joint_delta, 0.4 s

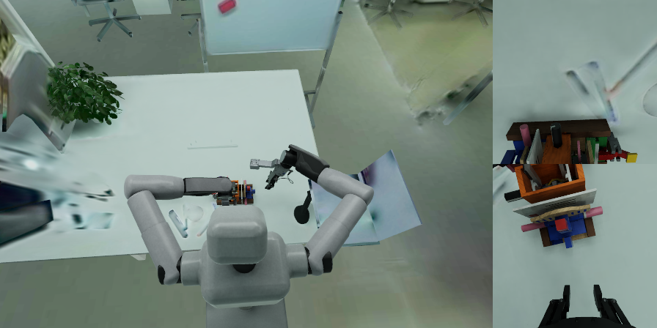R joints 88 47 -105 -88 45 43 48, 448 -144 109, 2 30 -95, 97 -25 -6, 31. L joints -101 27 122 -109 18 -4 -60, 384 61 100, 26 -1 -97, 3 100 0, 3. Camera -170 4 1345, 51 -3 -86, -6 -100 0

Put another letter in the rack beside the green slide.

R500500500500500500500501 L513491511510512509511497
